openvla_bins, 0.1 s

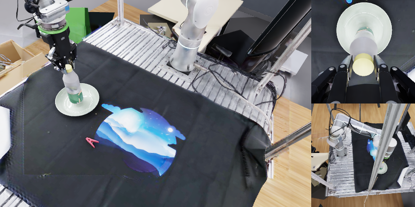R -350 -140 772, -12 59 80, -48 67 -56, 32. Camera 800, 12 -59 -80

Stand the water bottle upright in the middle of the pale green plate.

127 130 130 129 129 127 0
